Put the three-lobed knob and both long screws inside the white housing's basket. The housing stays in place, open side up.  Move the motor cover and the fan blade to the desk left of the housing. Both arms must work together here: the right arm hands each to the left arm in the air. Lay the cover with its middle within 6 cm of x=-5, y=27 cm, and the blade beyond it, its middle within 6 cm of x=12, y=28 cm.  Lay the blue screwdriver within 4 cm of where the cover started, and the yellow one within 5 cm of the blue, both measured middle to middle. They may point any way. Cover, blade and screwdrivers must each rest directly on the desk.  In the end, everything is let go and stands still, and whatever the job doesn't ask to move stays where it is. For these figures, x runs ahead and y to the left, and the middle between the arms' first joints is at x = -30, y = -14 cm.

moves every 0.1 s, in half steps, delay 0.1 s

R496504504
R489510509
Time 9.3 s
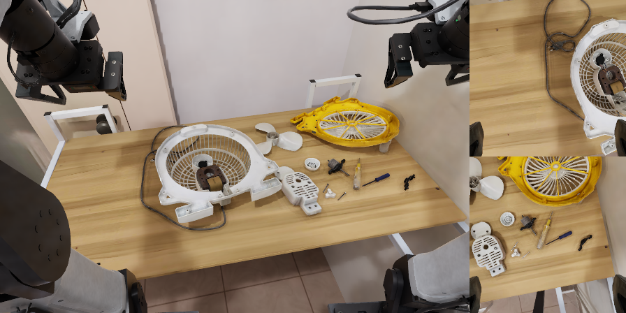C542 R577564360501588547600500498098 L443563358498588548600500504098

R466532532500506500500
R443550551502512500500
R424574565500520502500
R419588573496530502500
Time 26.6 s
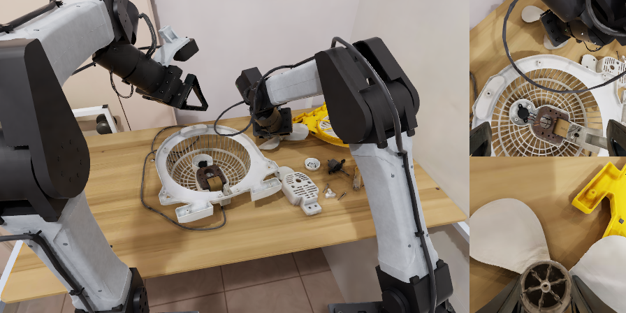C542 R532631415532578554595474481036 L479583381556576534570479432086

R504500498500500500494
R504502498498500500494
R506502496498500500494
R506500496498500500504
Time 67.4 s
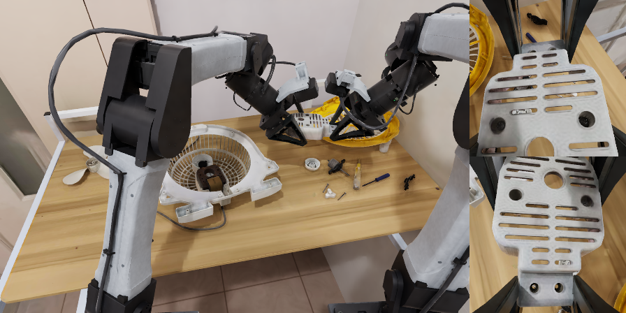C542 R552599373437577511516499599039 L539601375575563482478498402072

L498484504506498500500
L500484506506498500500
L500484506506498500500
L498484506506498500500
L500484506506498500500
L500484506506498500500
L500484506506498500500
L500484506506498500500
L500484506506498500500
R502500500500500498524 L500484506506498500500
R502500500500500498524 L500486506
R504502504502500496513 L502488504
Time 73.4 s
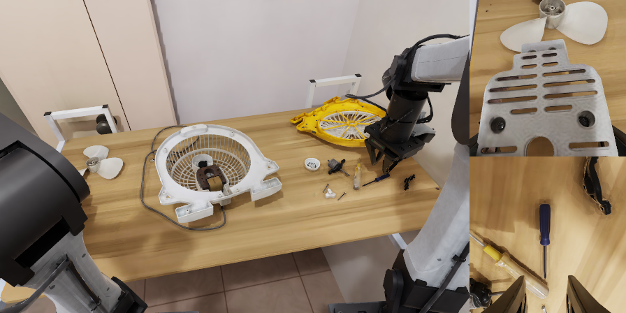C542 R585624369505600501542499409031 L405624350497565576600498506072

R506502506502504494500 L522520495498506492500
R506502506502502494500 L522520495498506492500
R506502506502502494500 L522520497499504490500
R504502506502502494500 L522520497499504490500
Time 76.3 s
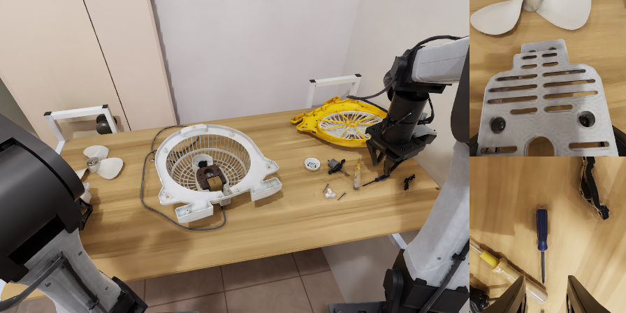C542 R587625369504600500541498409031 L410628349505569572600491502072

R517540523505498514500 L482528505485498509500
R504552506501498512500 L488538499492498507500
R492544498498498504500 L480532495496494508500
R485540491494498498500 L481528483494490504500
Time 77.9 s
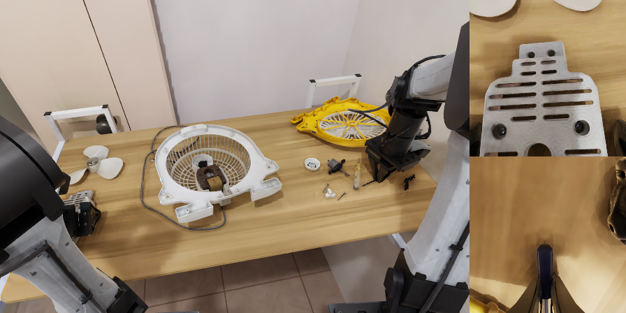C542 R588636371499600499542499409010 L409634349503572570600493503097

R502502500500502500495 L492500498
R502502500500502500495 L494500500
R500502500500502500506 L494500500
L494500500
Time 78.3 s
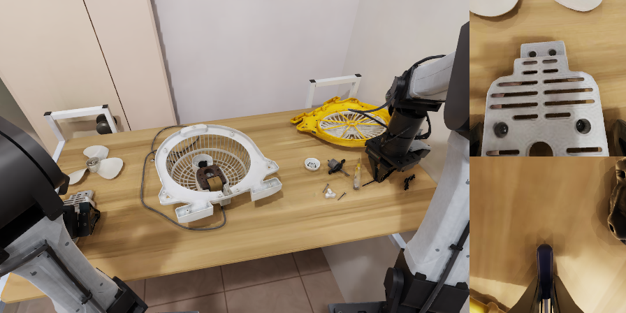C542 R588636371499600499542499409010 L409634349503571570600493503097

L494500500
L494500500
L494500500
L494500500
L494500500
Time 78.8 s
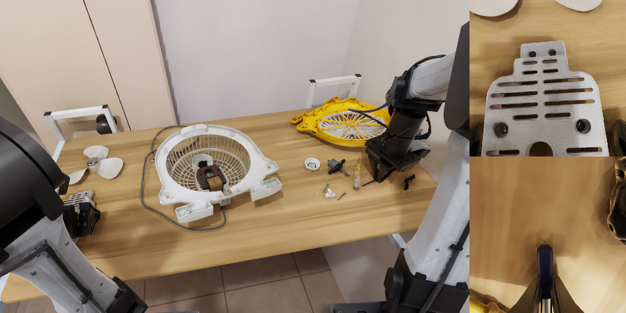C542 R588636371499600499541499409010 L409634349503571570600493503097

L494500500
L494500500
hold
hold
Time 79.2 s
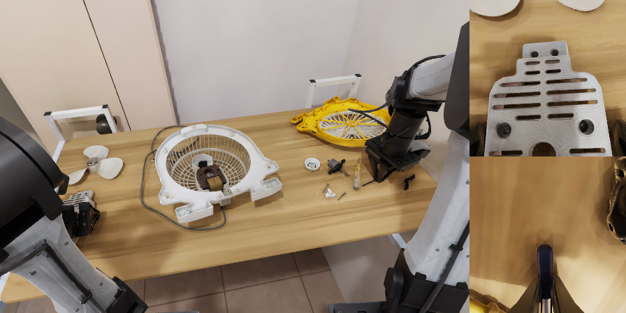C542 R588636371499600499541499409010 L408634349503572570600493503097

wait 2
R504468506504500498500 L490470503504498506500
R505434514510500497500 L484440507505498510500
R495402518512494501500 L486400501507500510500
R488372527520490503500 L488370497509500513500
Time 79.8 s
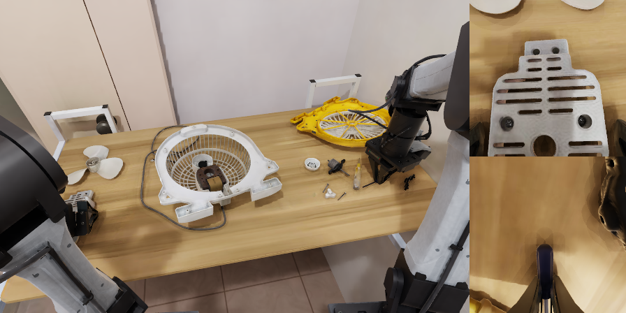C542 R588634368498600494541496409010 L408630348503574567600491505097

R457380519522476505500 L496346498507494514500
R426404501519462509500 L506336500505490516500
R384434497521440511500 L504322498503476518500
R360454501527428514500 L502316498501464518500
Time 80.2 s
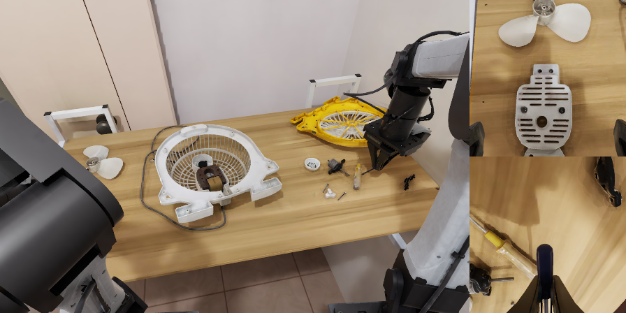C542 R580622369496600498551500414010 L408609345497575566599495510097

R338468490525418516500 L500352500501464514500
R333474484523414517500 L496392500503468510500
R343504476515418517500 L498448498502478504500
R353532475509424517500 L502472500502488502500
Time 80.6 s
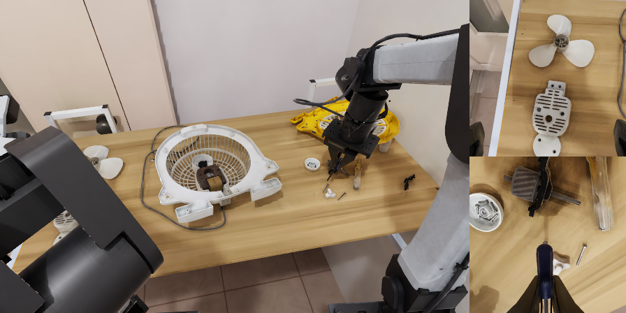C542 R551622367488599505585512449010 L408587345480575563596502528097

R391546477505442514500 L496492500500492498500
R421552481501456510500 L486504499498492496500
R459548485500474508500 L494510506502500496500
R477540491500484506500 L503514510506508498500
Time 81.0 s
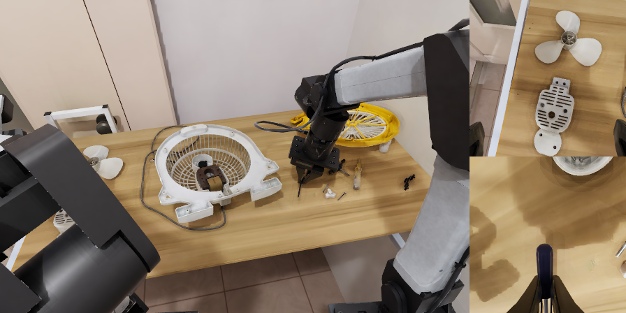C542 R537630364483598504594517470010 L406588344480577561595500531097

R494526496500494502500 L507504510508508502500
R502518500500500496500 L511506509506508500500
R502508502 L514504507506508498500
L514504507506508498500
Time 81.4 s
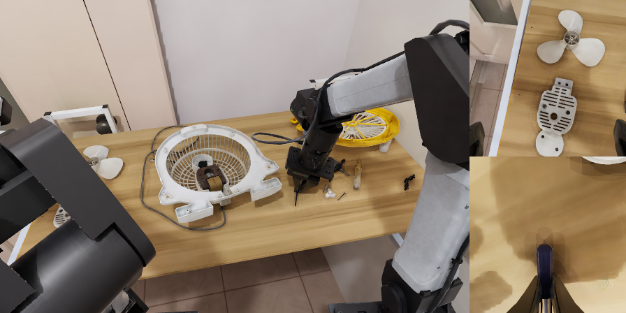C542 R537636364483599502595517473010 L405589344479577561595500532097

R500496502502500500515 L514504507506508498500
R498494502502500500515 L514504507504508500500
R498494502502500500509 L514504507504508500500
R504496498 L514504507504508500500
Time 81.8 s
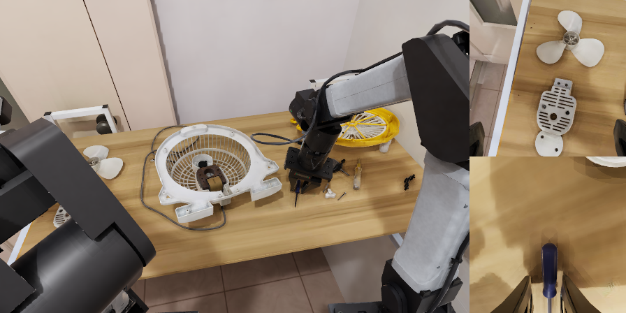C542 R536636364483598503595518473024 L405589344479576561595500532097

R504496498 L514504507504508500500
R504496498 L514504507504508500500
R504496498 L514504507504508500500
R504496498 L512502507504508500500
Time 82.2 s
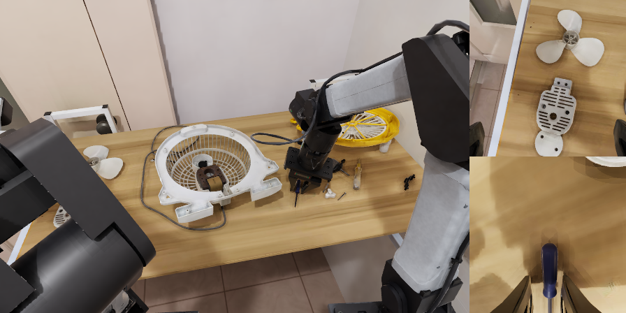C542 R536636364483598503595518473024 L406589344480577561595500531097

R504496498 L510498507504506500500
R504496498 L508496504
R504496500 L506496502
R504496500 L504496502
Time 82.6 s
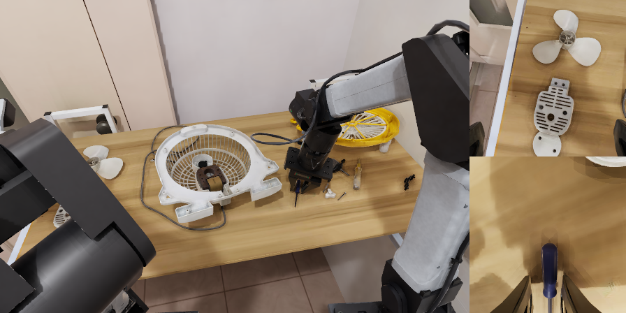C542 R536636364483598503595518473024 L406590345481576562596499530097

R504496500 L504496502
R504496500 L504496502
R504496500 L504496502
R504496500 L504496502
R504496500 L504496502
R504496502
R504496502
R504496500
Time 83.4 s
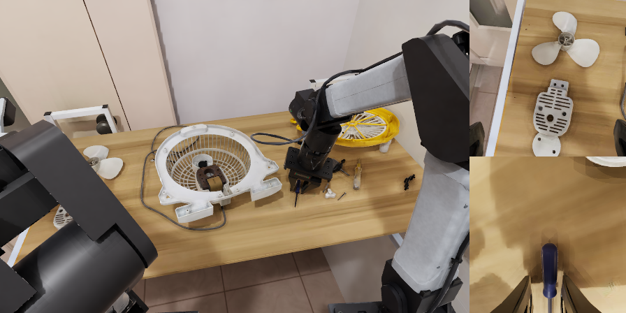C542 R536636364483598503595517473024 L407589345481576563596499529097

R504496500
R502464508506500500500
R499434516512500503500
R509412525516500503500
R515396543522500505500
R539410546520502501500
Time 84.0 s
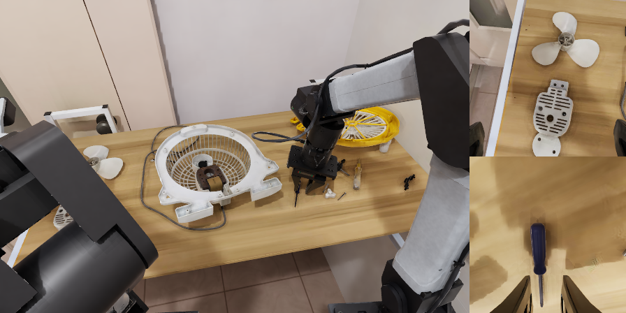C542 R538631362485599501595514472024 L407589345481575563596500529097

R563432544518504497500
R601448544517506489500
R631452546517506485500
R643464549513504481500
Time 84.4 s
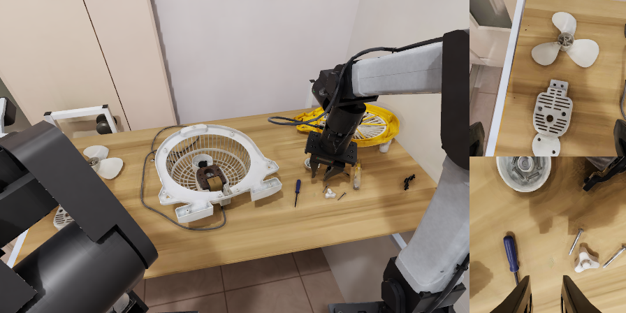C542 R551625365490599504594510466024 L407589345481575563596500529097

R644478545507502478500
R612482539505498482500
R586488531503496486500
R548484533508494493500
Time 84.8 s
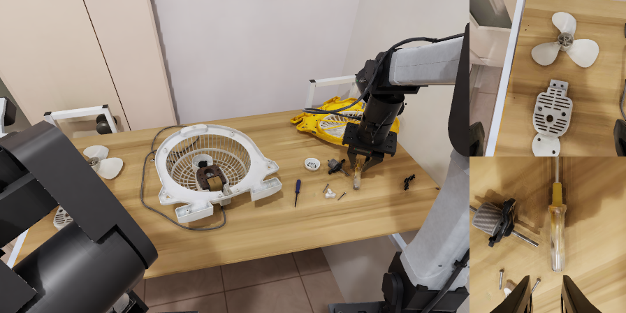C542 R574624369502600504592500460024 L407589345481575563596500529097

R527480542514494497500
R511492525508494500500
R505502510504496502500
R492502507
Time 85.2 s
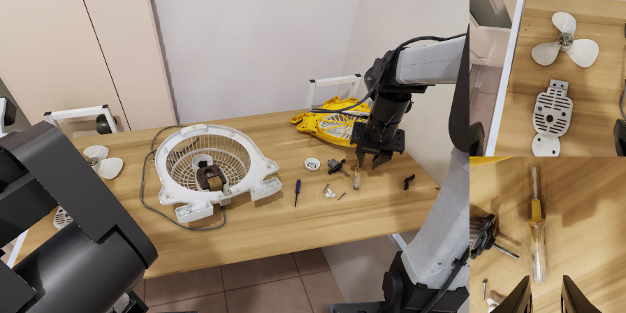C542 R577623370504600506592498462024 L407589345481575563596500529097

R479502509
R484502507
R488502507
R492500507
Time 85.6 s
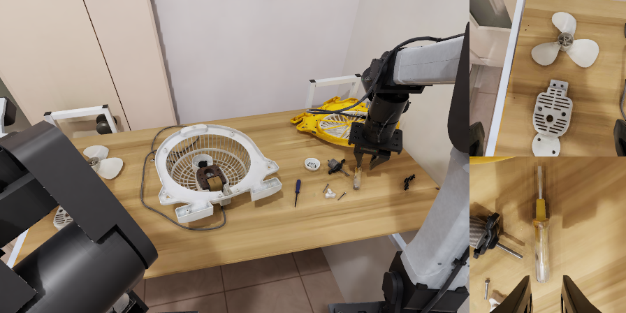C542 R576624370504600506593498463024 L407589345481575563596500529097

R494500508
R494500508
R494500508
R494500508
R494500508
R494500508
R494500506
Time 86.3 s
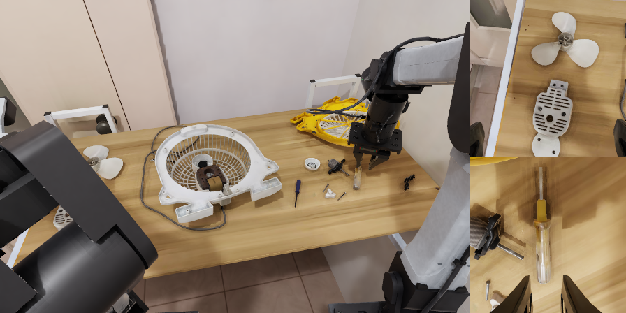C542 R575624371504600506593498462024 L407589345481575563596500529097

R496500506
R496498504
R496498504
R498498504
R498498504
R498498504
R498498504
R498498504
R498498504
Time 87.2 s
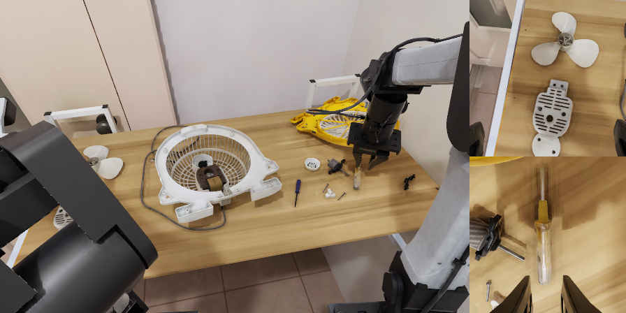C542 R575624371504600506593499462024 L407589345481575563596500529097

R498498504
R500498502
R500496502
R500496502
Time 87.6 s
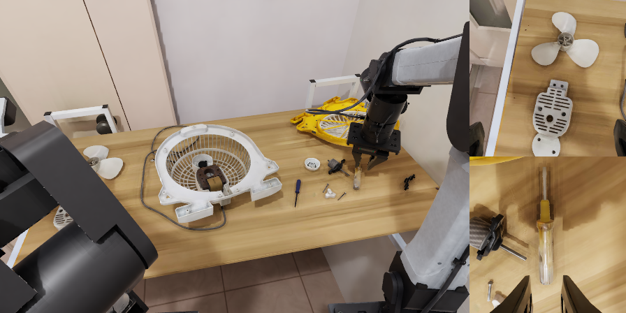C542 R575624371503600506593499462024 L407589345481575563596500529097

R507490510498500506500
R517484519495500510500
R518500529493500512500
R520518533491500509500
R511544517492498507500
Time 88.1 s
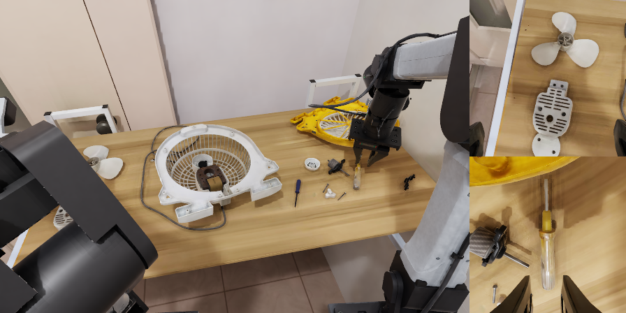C542 R576625374499600503592502461024 L407589345481575563596500529097

R508558504496498504500
R502548498498498498500
R495544486492498494500
R497534484492500494500
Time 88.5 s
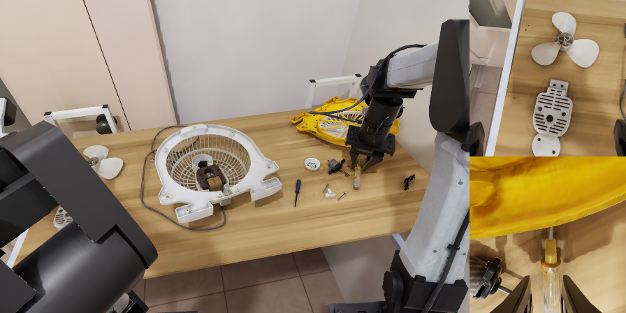C542 R576633377497600501592503462024 L407589345481575563596500529097

R499524488494500494500
R503514486496500496500
R507510488496500496500
R505508486496500496495
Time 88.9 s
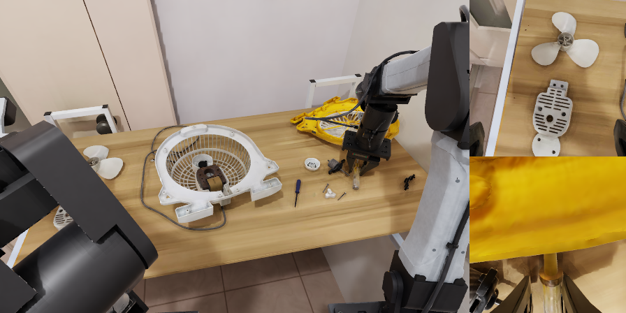C542 R575636377498600500593502462024 L407589345481575563596500529097

R505506488496500496495
R505506488496500496492
R505506488496500496492
R505506488496500496493
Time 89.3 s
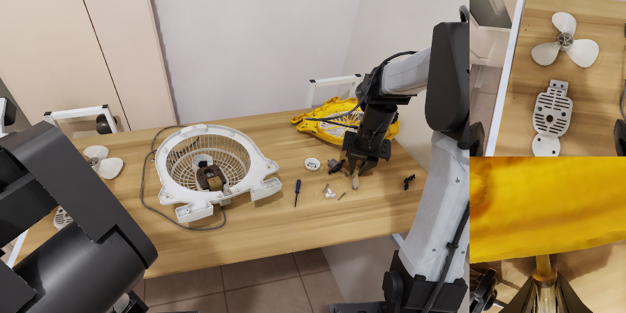C542 R575636376498600500593502462015 L407589345481575563596500529097

R505506488496500496494
R505506488496500496495
R505506488496500498495
R505506488496500498506
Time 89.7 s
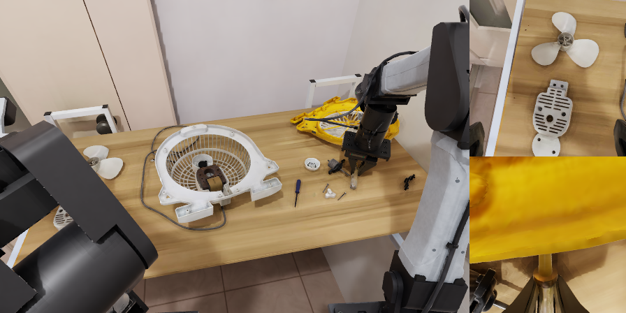C542 R575636376499600500592501462014 L407589345481575563596500529097

R505506488
R505506488
R505506488
R505506488
R505506488
R505506488
R505506488
R505506488
R505506488
R505506488
R505506488
R505506488
R506472496502500498500
R506438504506500496500
R504408504508500496500
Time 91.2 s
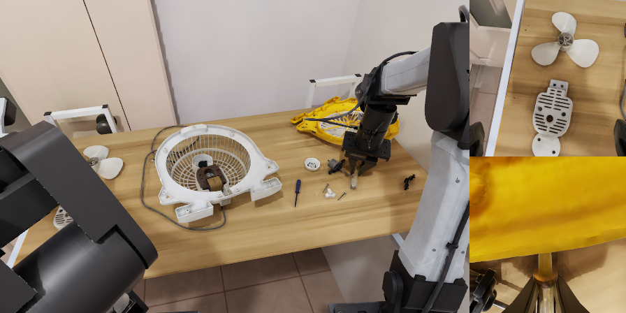C542 R575636375499600499592501462014 L407589345481575563596500529097

R501380518516500497500
R474390506518496499500
R447416481514494499500
R406448460514492501500
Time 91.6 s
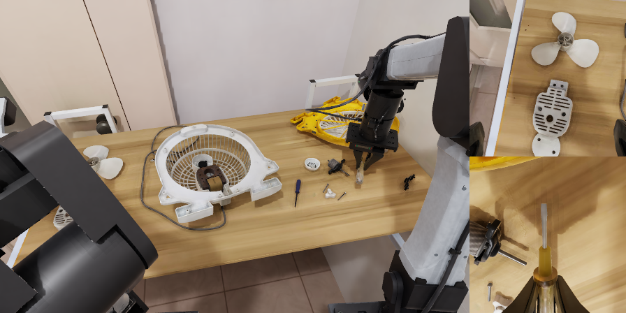C542 R572624371500600497593499464014 L407589345481575563596500529097

R383470447514492503500
R376482438512494505500
R377486440512496505500
R403494452510502505500
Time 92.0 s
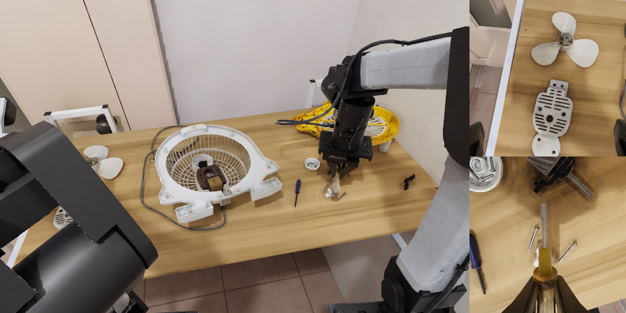C542 R554623361501600499596499473014 L407589345481575563596500529097

R426498465508506506500
R461494486508508506500
R478486497508508504500
R490490503504506504500
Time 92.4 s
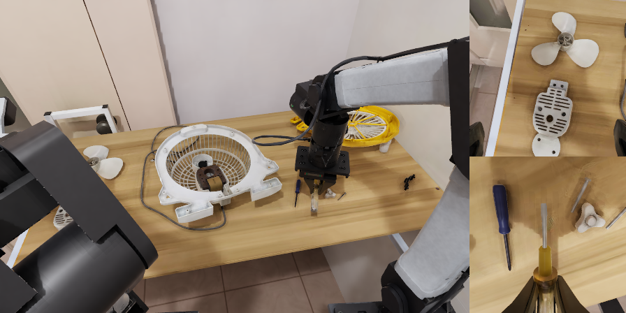C542 R543626354501600499597498474014 L407589345481575563596500529097

R494500502500504502500
R494500504
R494498504
R494496506
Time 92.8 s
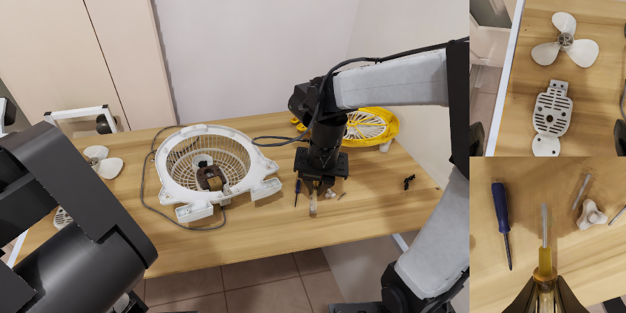C542 R543626353502600498596498473014 L407589345481575563596500529097

R494496506
R494496506
R496496506
R494496506
R494496506
R496496506
R494496506
R494496504
R494496506
R496496506
R494500506
R492504507
R490520507
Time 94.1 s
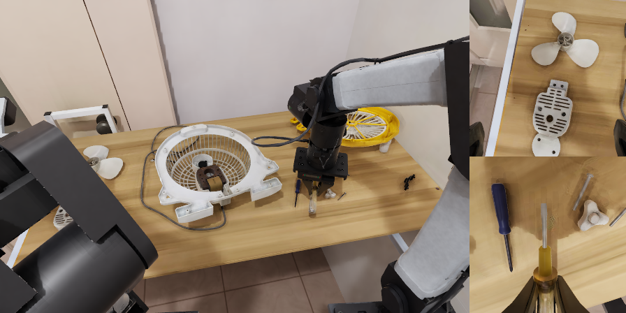C542 R543627354501600499596498472014 L407589345481575563596500529097

R490532507
R494536504
R496534500
R496524502
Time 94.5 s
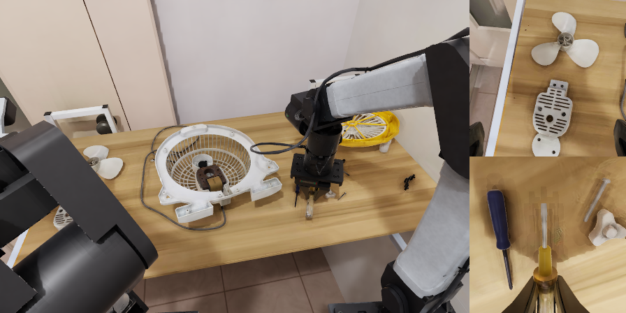C542 R542632354501600499596498472014 L407589345481575563596500529097

R496518502
R494508504
R494502504
R494500504500500502515
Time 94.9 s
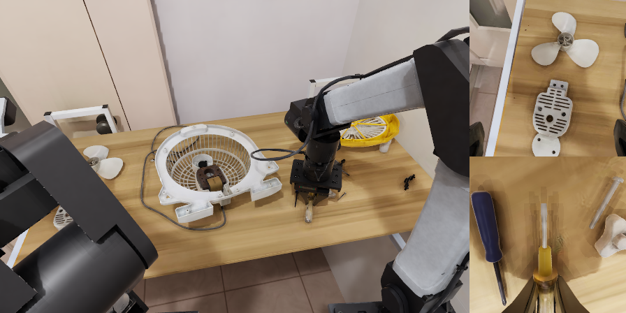C542 R542636354501600499596498472014 L407589345481575563596500529097

R494500504500500502515
R494498504500500502508
R494496506
R494496506
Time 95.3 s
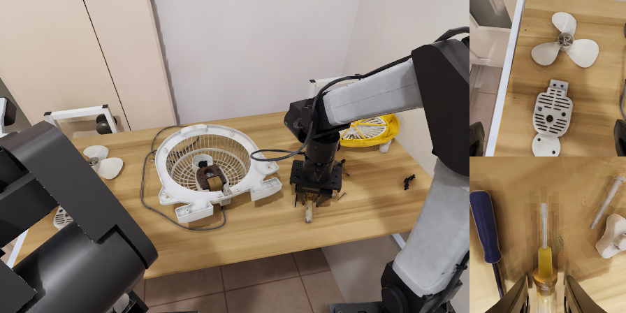C542 R542636354502600498596498472028 L407589345481575563596500529097

R494496506
R494496506
R494496506
R494496506
R496496506
R496494506
R496496506
R496494506
R496494506
R496496506
R496494506
R496496506
R496494506
R496496506
R493466514508500504500
R489436521512500507500
R498416528514498507500
R508404533517498509500
R523430517514482507500
R532460500508464504500
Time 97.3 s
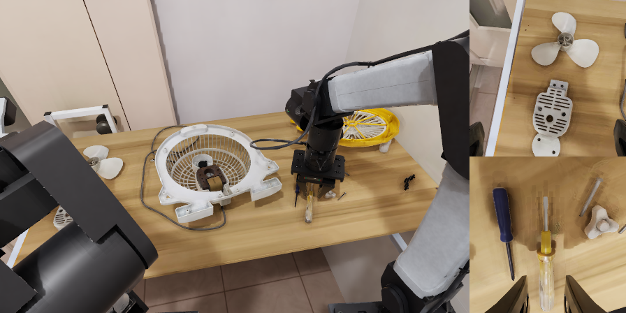C542 R543627355501600500596499474028 L407589345481575563596500529097

R534472506512436507506
R533476512517414511506
R542476509519402509510
R544476507520394505507
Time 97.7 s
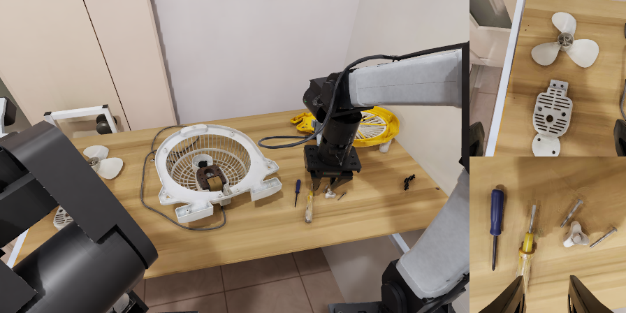C542 R549625356498600504600502499035 L407589345481575563596500529097

R538480502516404503500
R530482502514418501500
R516486501512442503500
R508486500510462503500
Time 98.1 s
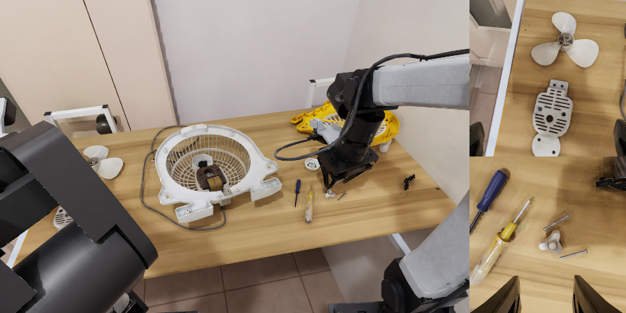C542 R555623357495600507590501543040 L407589345481575563596500529097

R510498497502478498500
R516512495496488494500
R506510494496494496500
R495510492
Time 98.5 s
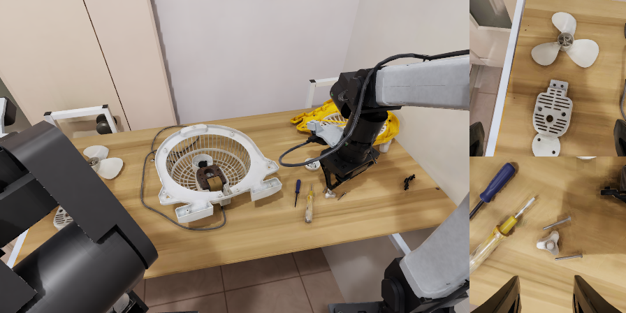C542 R556624357495600507586501551040 L407589345481575563596500529097

R494504494
R496502494
R500504496
R500504494
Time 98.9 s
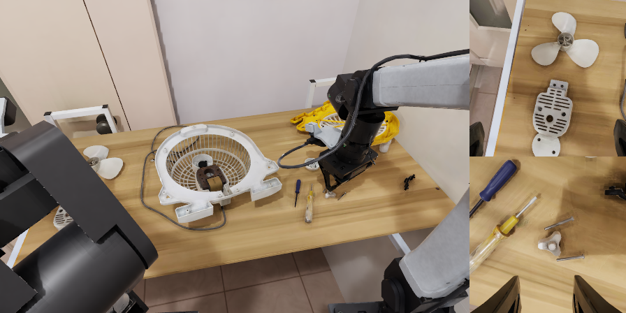C542 R555624357496600506586501551040 L407589345481575563596500529097

R500504494
R502504494
R502502496
R502502496
R502502496
R502502496
R502502496
R502502496
R502502496
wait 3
